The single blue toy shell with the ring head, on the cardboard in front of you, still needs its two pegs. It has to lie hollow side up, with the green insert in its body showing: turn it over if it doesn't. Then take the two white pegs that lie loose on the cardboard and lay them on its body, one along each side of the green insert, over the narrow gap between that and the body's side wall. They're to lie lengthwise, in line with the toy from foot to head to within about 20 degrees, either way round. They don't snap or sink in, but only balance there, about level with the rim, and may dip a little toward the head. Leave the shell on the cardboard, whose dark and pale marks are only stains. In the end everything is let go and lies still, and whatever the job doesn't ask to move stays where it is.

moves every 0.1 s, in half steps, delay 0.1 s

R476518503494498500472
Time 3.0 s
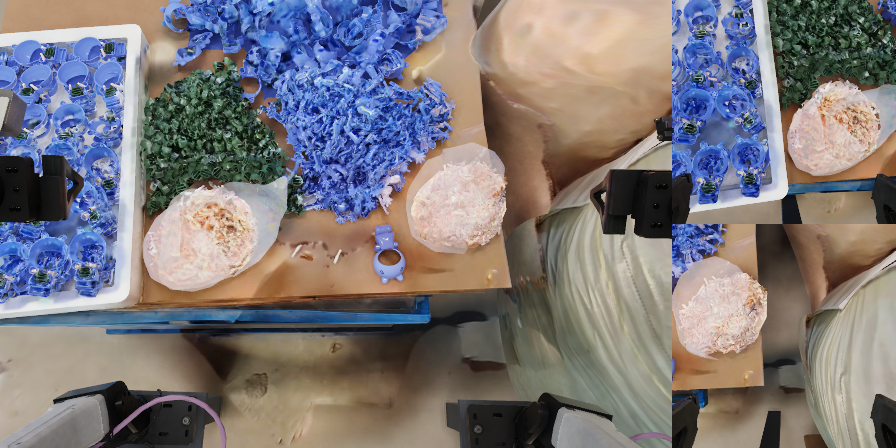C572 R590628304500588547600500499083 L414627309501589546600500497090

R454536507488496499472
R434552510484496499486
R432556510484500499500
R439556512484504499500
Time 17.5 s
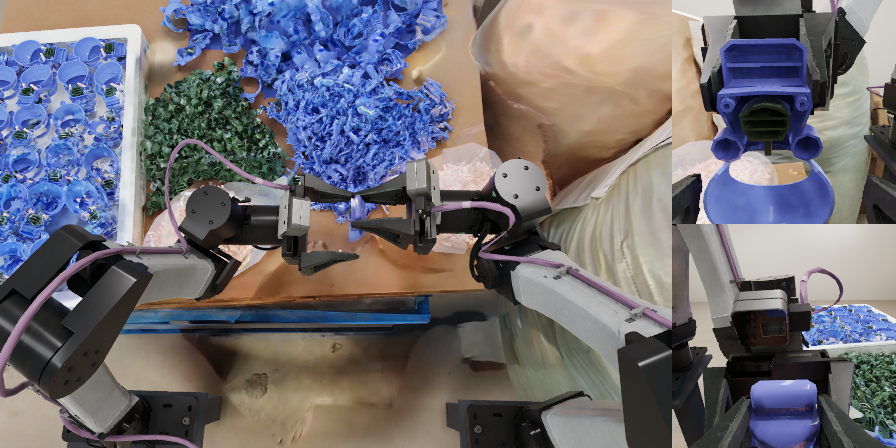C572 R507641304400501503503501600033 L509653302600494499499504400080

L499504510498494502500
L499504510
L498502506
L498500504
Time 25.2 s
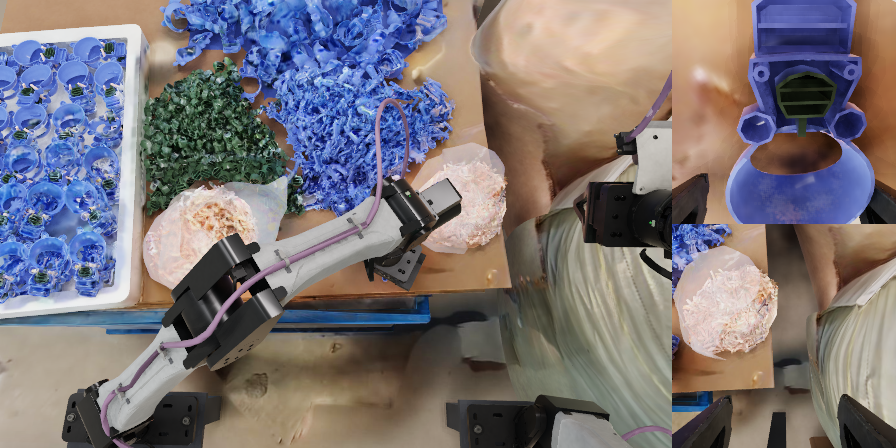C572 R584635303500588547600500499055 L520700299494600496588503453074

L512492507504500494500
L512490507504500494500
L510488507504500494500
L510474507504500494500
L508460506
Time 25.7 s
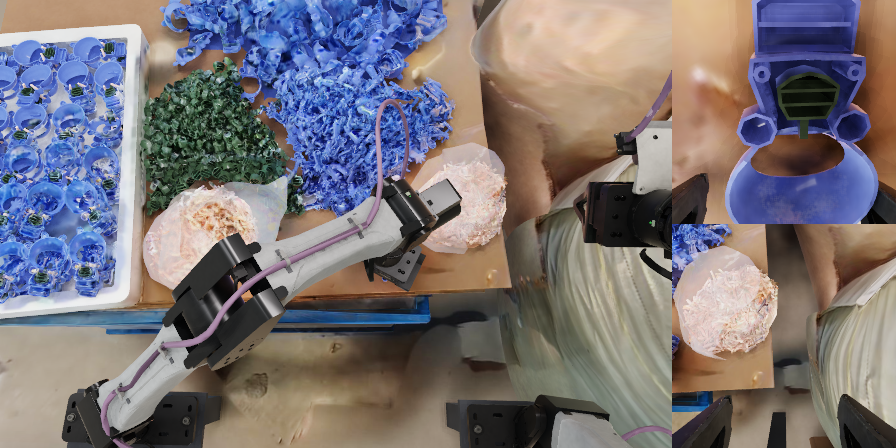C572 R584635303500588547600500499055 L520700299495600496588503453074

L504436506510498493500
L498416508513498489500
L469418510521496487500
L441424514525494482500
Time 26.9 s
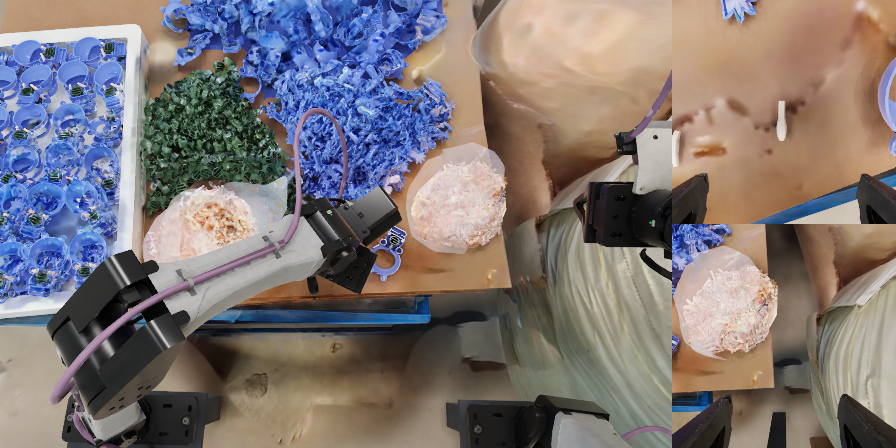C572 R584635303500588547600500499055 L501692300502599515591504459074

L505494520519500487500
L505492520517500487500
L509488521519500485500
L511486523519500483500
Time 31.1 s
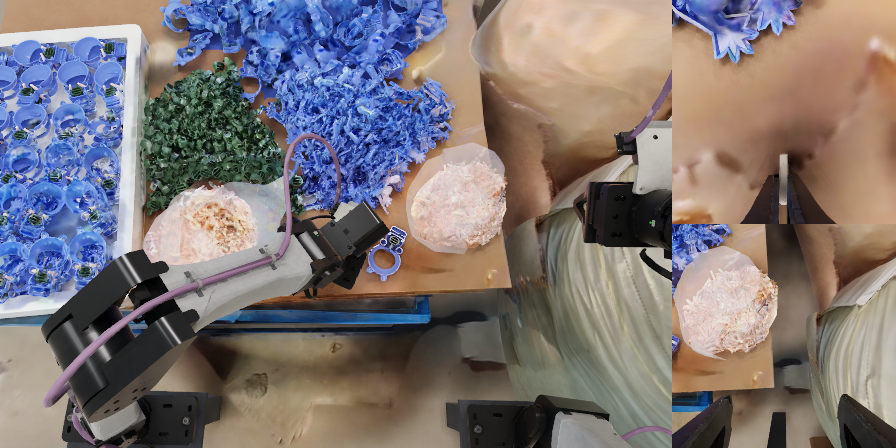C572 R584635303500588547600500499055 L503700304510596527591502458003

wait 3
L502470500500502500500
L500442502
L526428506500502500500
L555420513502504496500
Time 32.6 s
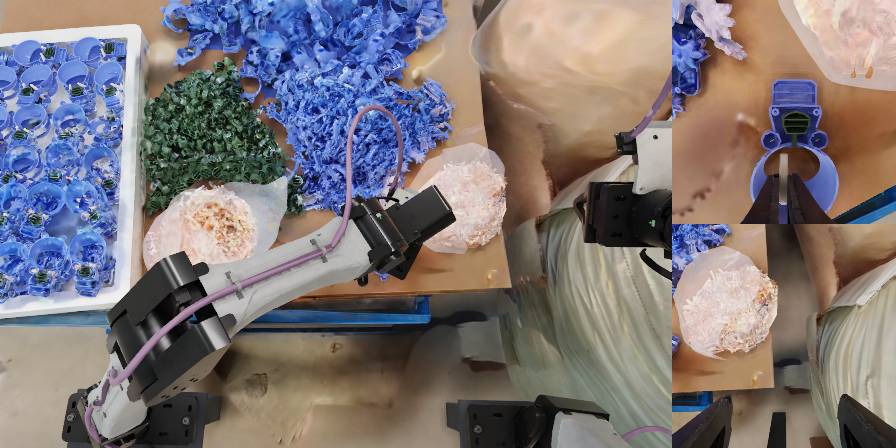C572 R584635303500588547600500499055 L524689306513596526588501453003

L514506507
L512508507
L512506507
L513502509500498500500
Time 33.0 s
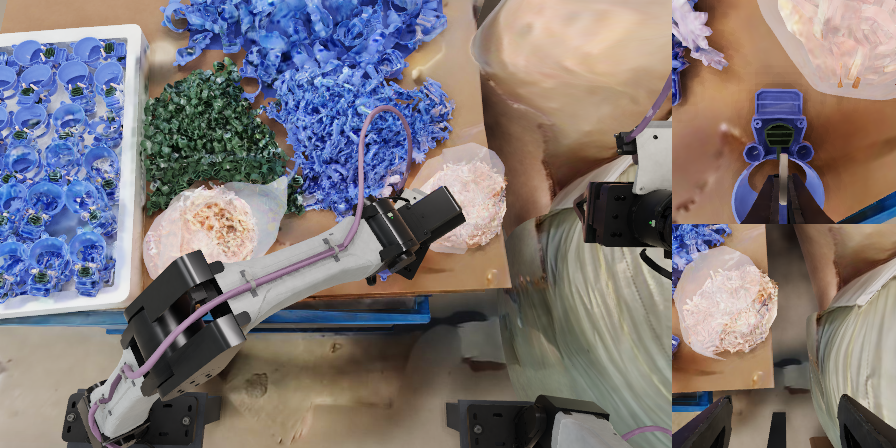C572 R584635303500588547600500499055 L526691306512596525588501452003

L515502509
L510500507
L506500506
L502498504
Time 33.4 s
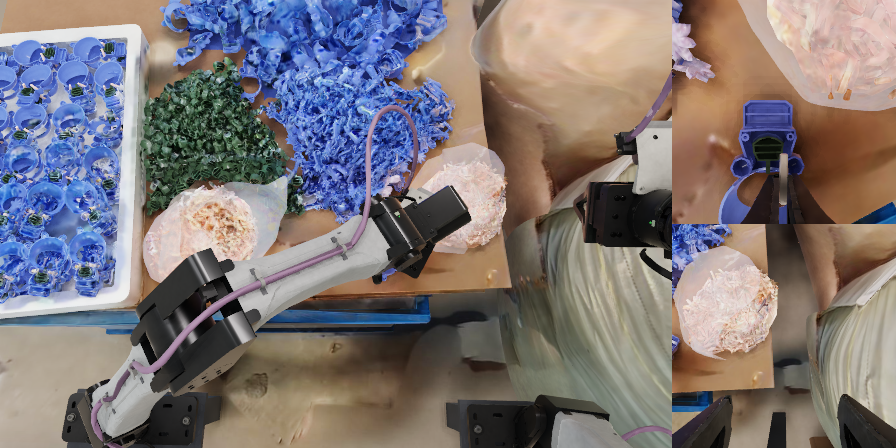C572 R584635303500588547600500499055 L528692306512596525588501452003

L500496504
L500494504
L500494504
L500496504
L500498504
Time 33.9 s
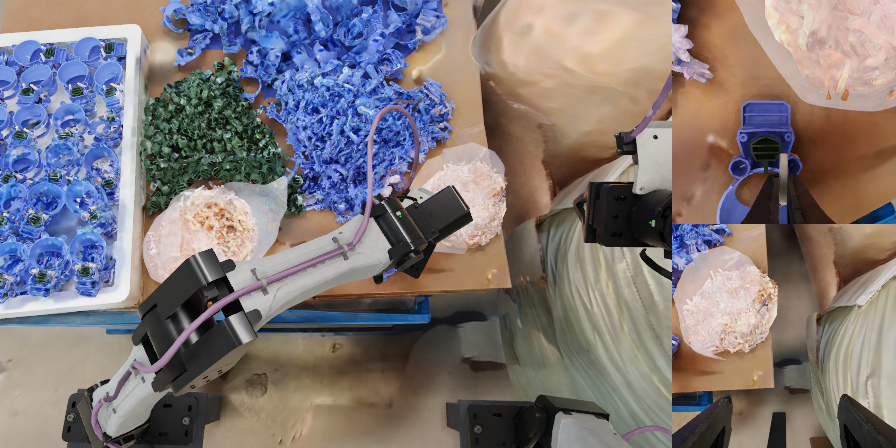C572 R584635303500588547600500499055 L529691307512596525588501453003

hold
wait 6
L502504506
L506510508502502502500
L511512509
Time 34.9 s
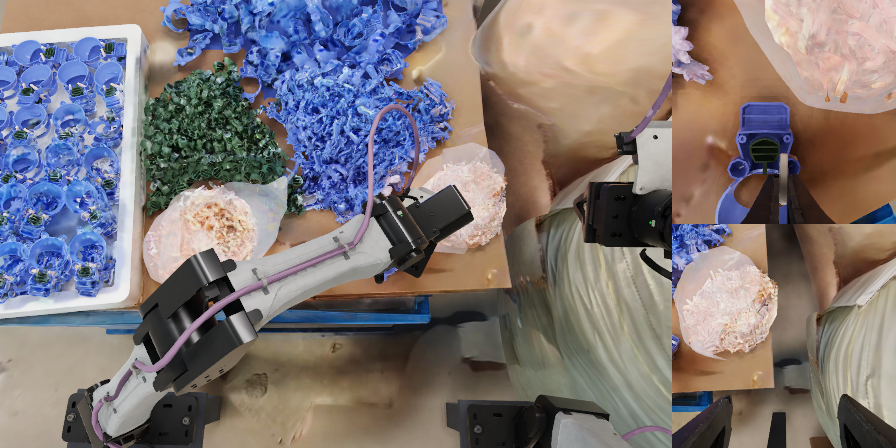C572 R584635303500588547600500499055 L530692307512596525588501453003

L509514510502504502500
L507510510
L504508506
L504510504
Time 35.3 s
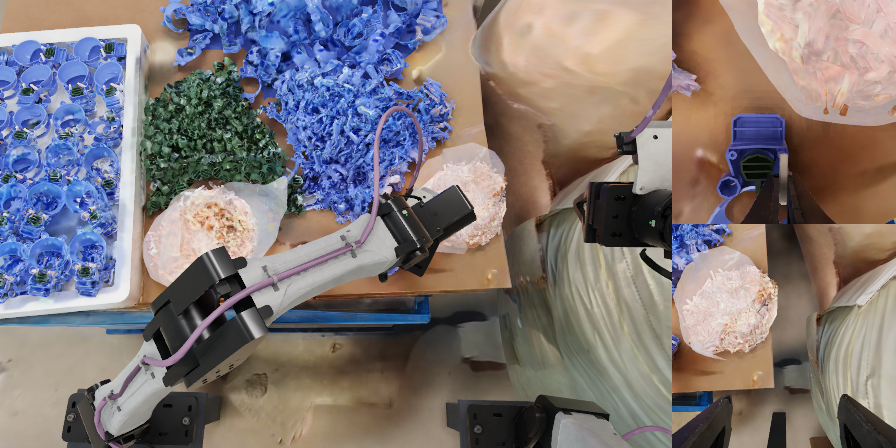C572 R584635303500588547600500499055 L530694308512596525588502453003

L502506504
L502504504
L502504504
L500504504
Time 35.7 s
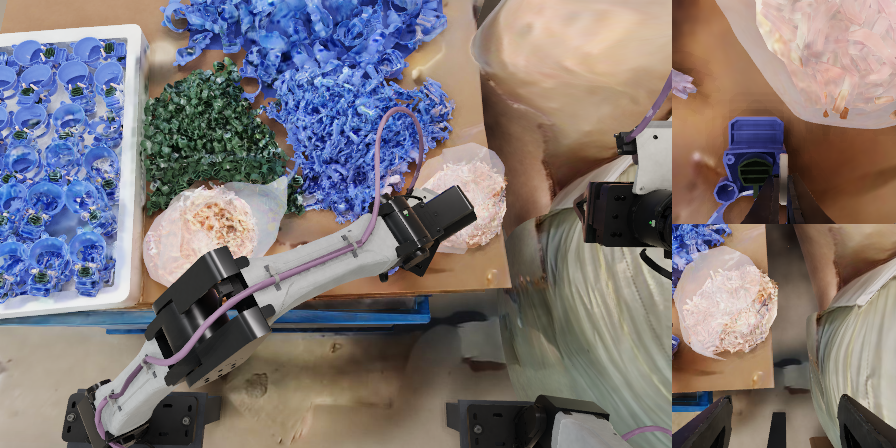C572 R584635303500588547600500499055 L531695308512596525588502453003

L500504504
L500504504
L500504502
L498504500
L496504498
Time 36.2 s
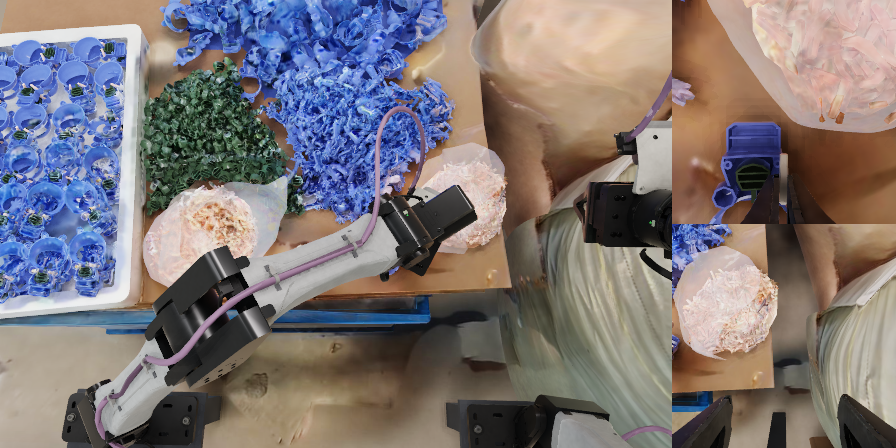C572 R584635303500588547600500499055 L531694308513596526588502452003

L496506498
L496504498
L498502498
hold
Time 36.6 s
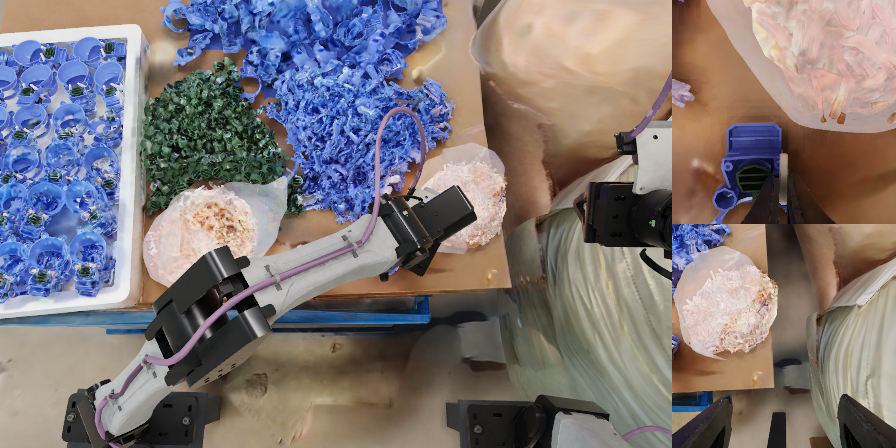C572 R584635303500588547600500499055 L531695308512596526587502451003

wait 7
L496502500
L494502500
L496502500
hold
L500496504
L500496504
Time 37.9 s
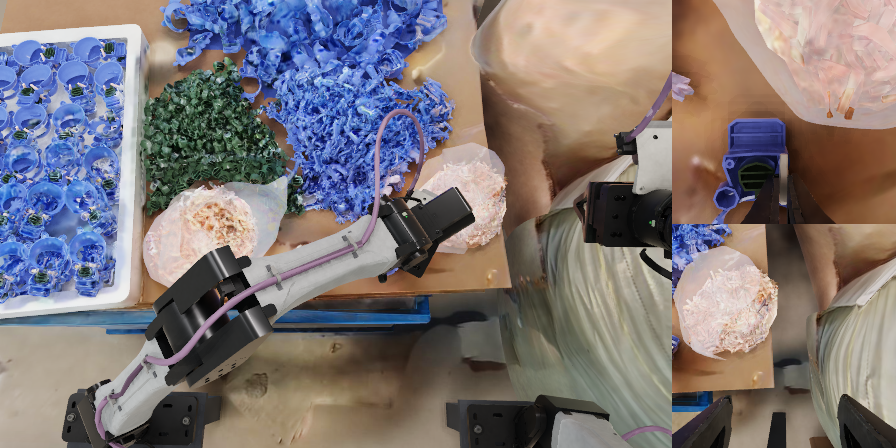C572 R584635303500588547600500499055 L530696308511596526587503451003

L500496504
L500496504
L500496502
L500496502
L500494502
L500494502
L502494502
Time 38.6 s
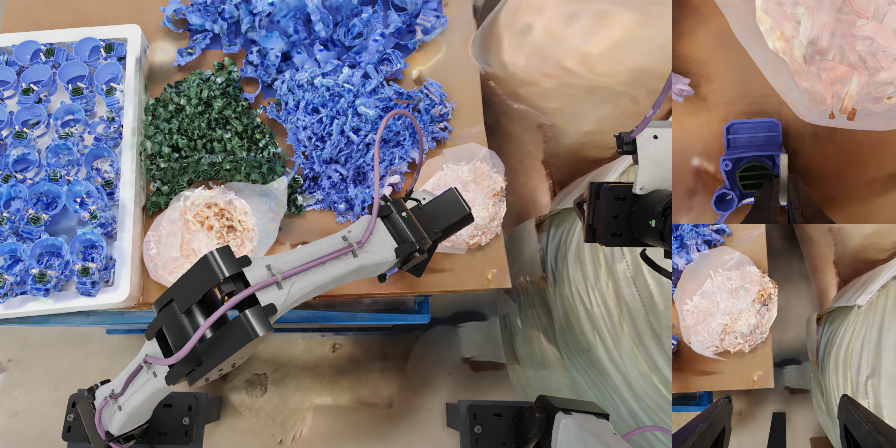C572 R584635303500588547600500499055 L530696308511596526587503452003

L502494500
L502494500
L502494500
L502494500
L502494500
L502494500
L502494500
L502494500
L502494500
L502494500
L502494500
L502494500
L502494500
L502496500
L504492504
L504488508
L504488508
L504490506
L502496504
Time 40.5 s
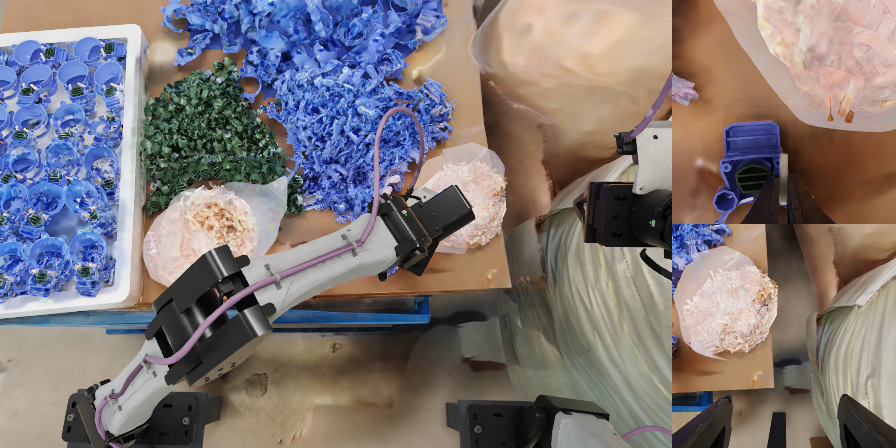C572 R584635303500588547600500499055 L530695309512596526587503451003

L502498504
L502498504
L502498504
L502496504
L502498504
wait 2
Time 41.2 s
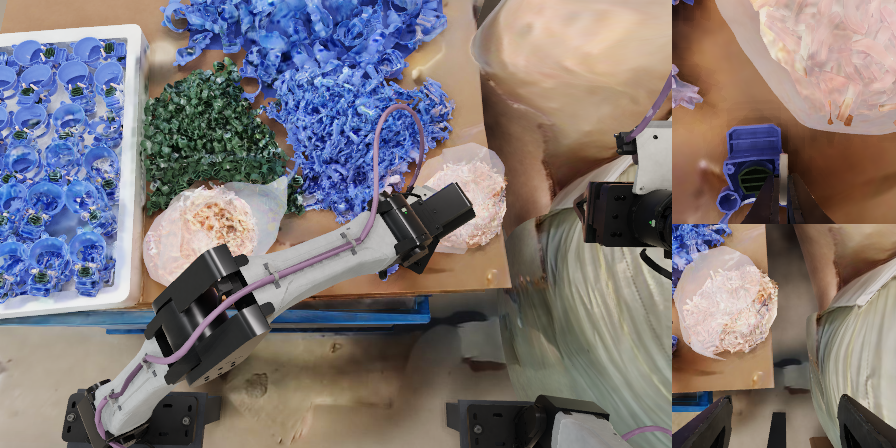C572 R584635303500588547600500499055 L531694309512596526587502452003

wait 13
L498506498
L496510498
L496510498
L496510498
L496510498
L496510498
L494508498
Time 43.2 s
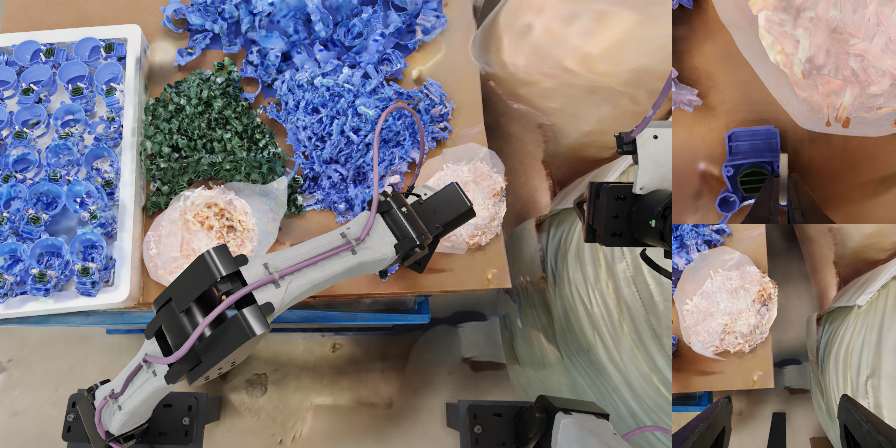C572 R584635303500588547600500499055 L531695309512596526587502451003

L496506498
hold
hold
hold
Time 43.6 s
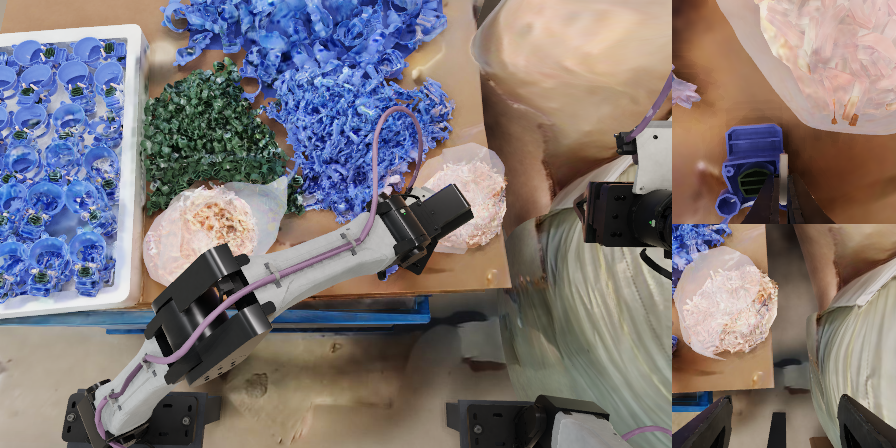C572 R584635303500588547600500499055 L530696309512596526587502452003

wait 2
L498496500
L496494500500496500500
L496494500500492500500
L494494502500490500500
L494494502500490500500
L494494500500492500500
L494494502500494500500
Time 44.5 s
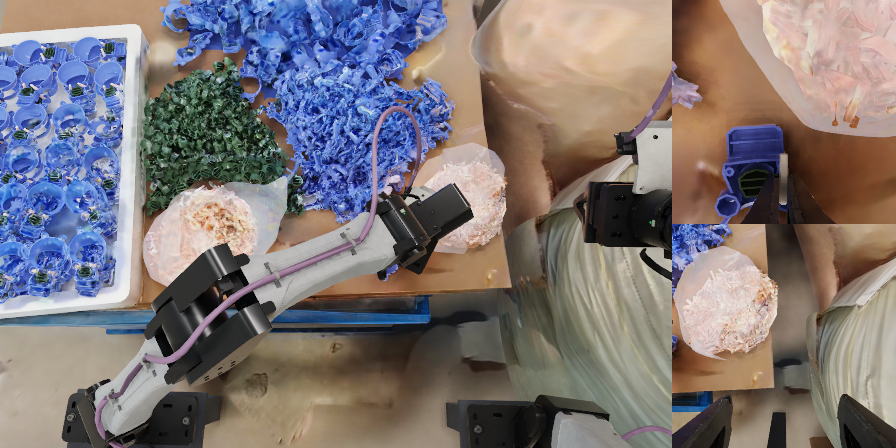C572 R584635303500588547600500499055 L530696309512596526588502453003

L494494502
L494494500
L494494500
L496494500
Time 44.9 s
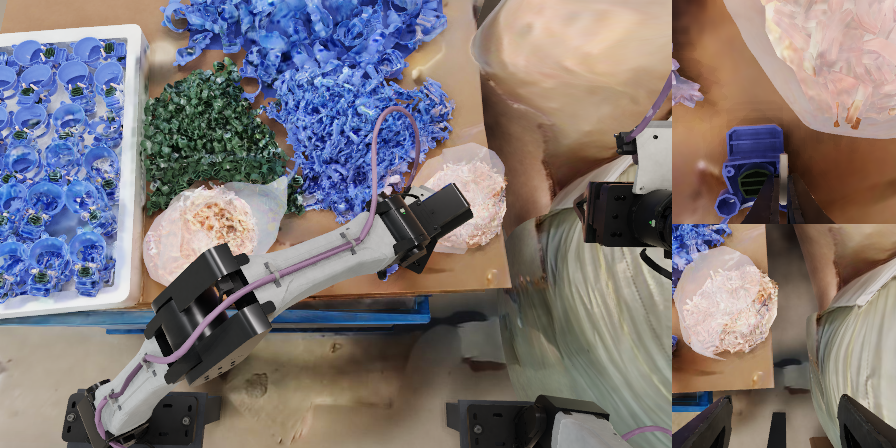C572 R584635303500588547600500499055 L530696309512596526589501454003

L496494500
L498494500
L498494502
L498494502
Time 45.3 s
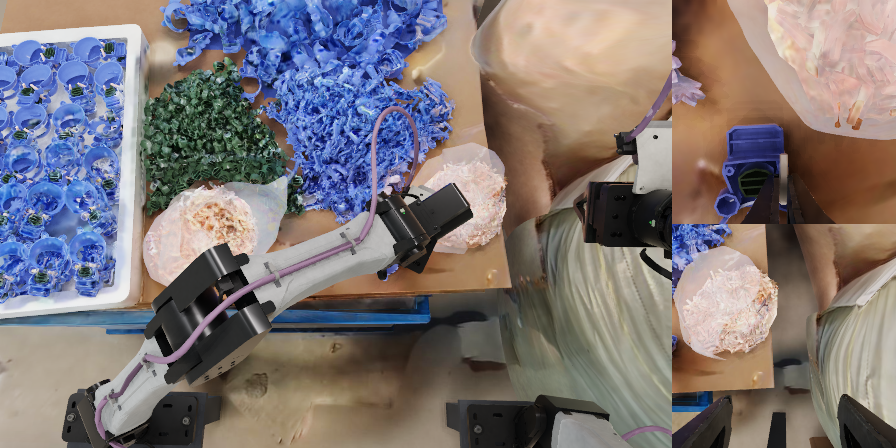C572 R584635303500588547600500499055 L530696309512596526589501455003

L500494502
L500494502
L502496502
L502496502
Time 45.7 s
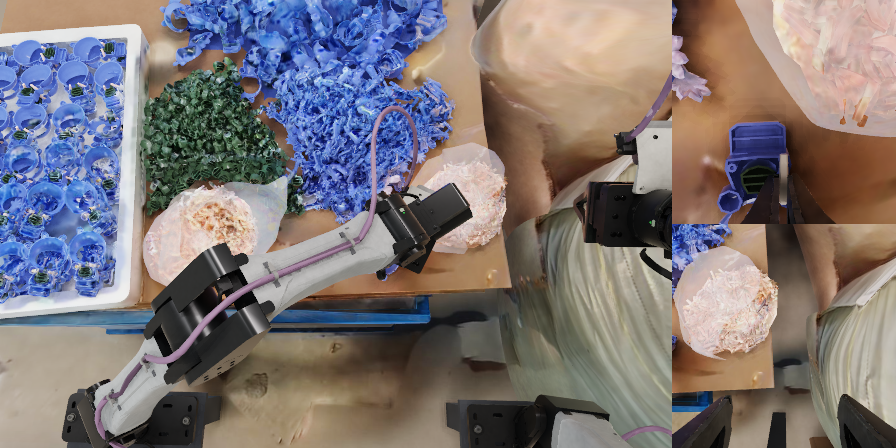C572 R584635303500588547600500499055 L529695309510596526589502455003

L504498502
L504498502
L504498502
L504498502
L502498502
L504498502
L504498502
L504498502
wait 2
L502498500500500500520
L502496500500500500520
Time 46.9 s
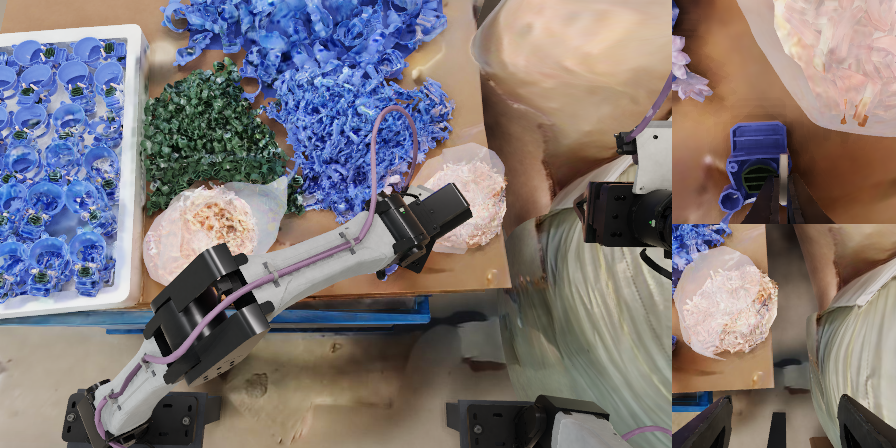C572 R584635303500588547600500499055 L529695309511596526589502455017

L502496500500500500511
L500496500
L500486500
L500476500
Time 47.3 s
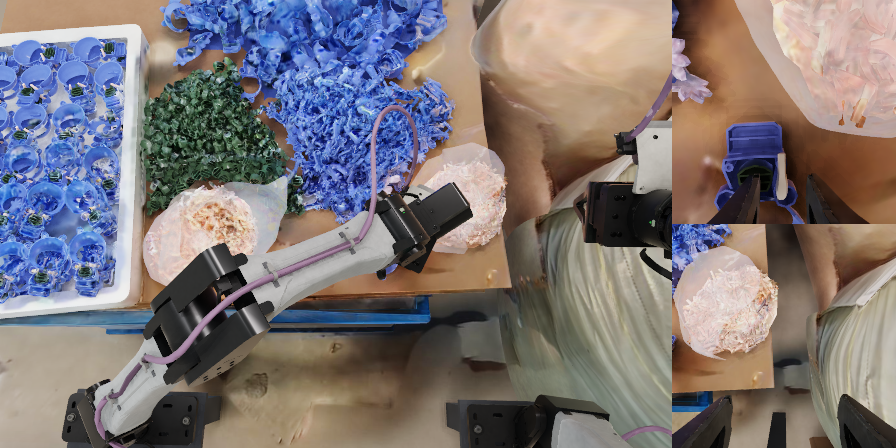C572 R584635303500588547600500499055 L529695309511596526589502455022

L476466497502502500500
L452462497502504500500
L422474495504508500500
L412490499504512498500
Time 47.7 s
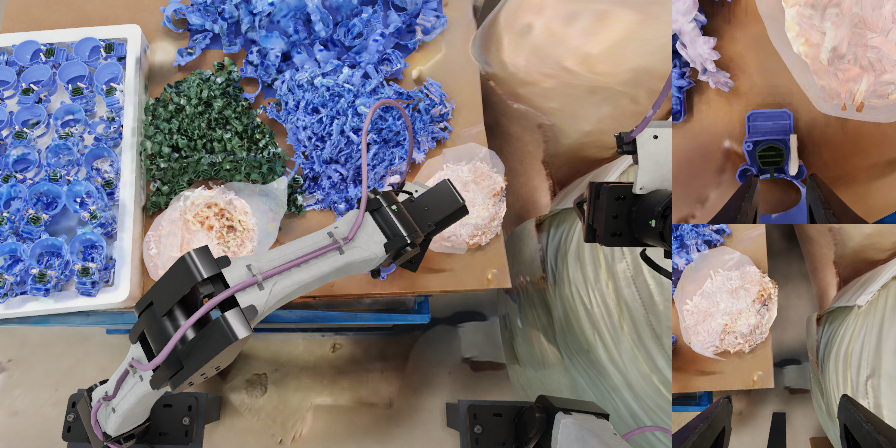C572 R584635303500588547600500499055 L521688309512595527589502455022

L412508497504514498500
L420514499504516496500
L428514496506518494500
L430510494506520492500
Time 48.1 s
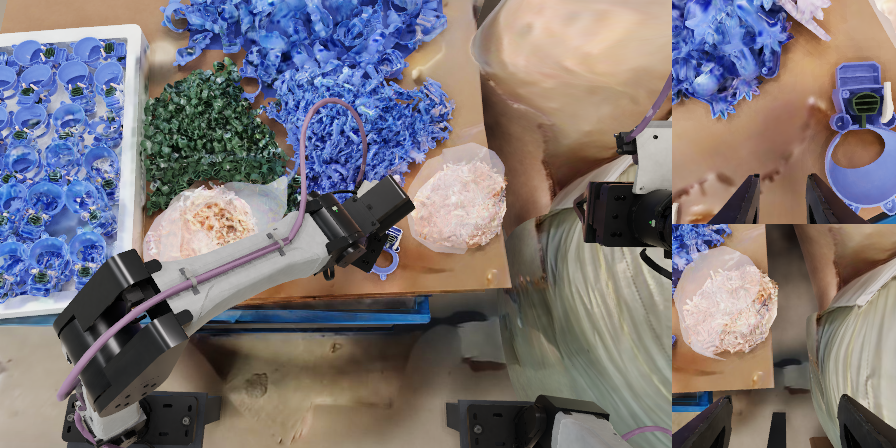C572 R584635303500588547600500499055 L506688309512595529587504452022

L432508496506520492500
L440510496504520492500
L452512497504518492500
L462514494502518492500
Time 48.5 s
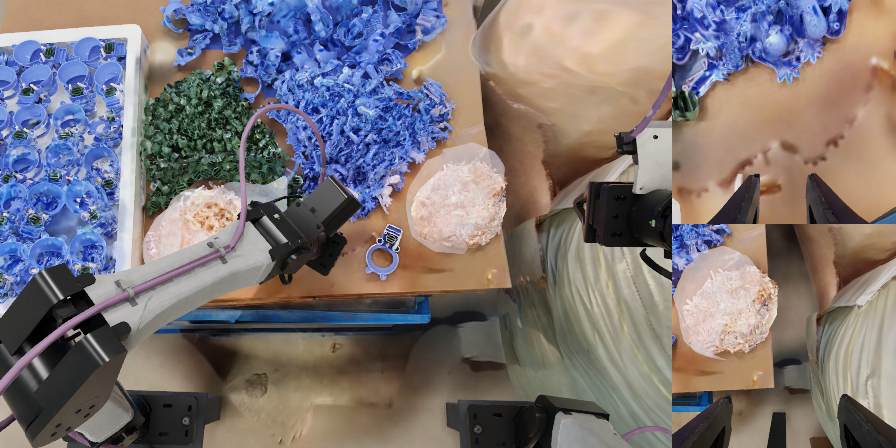C572 R584635303500588547600500499055 L492688309516593532585504447022

L475514491500514494500
L485520491500514494500
L493526490500512496500
L493532490498510496500
